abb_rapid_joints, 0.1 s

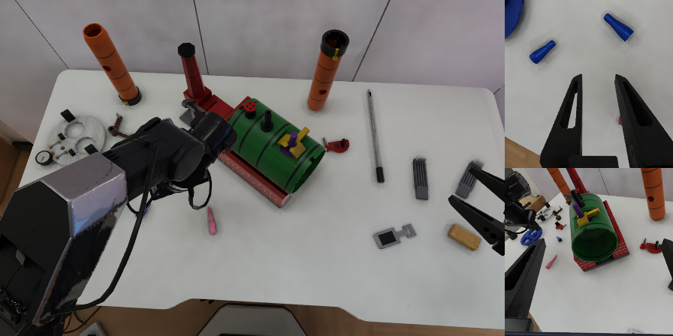R joints -24 94 -20 -55 69 8, 315 -300 280, 70 71 -10, 62 -67 -41, 97. L joints -32 132 -97 52 23 -58, 369 173 120, 24 31 -92, 45 -87 -18, 29. Camera 146 11 729, 39 1 -92, 4 -100 0
T_ROB_R: MoveAbsJ [-23.5,94.2,-20.4,-55.1,68.6,8.2], vmax, fine, tool0;
T_ROB_R: g_MoveTo 97.2;
T_ROB_L: MoveAbsJ [-31.9,131.8,-96.8,52.3,23.0,-57.5], vmax, fine, tool0;
T_ROB_L: g_MoveTo 28.5;

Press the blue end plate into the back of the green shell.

T_ROB_R: MoveAbsJ [-23.6,94.2,-20.4,-55.1,68.6,8.2], vmax, fine, tool0;
T_ROB_R: g_MoveTo 97.3;
T_ROB_L: MoveAbsJ [-32.8,133.0,-92.9,51.8,29.2,-66.3], vmax, fine, tool0;
T_ROB_L: g_MoveTo 29.7;
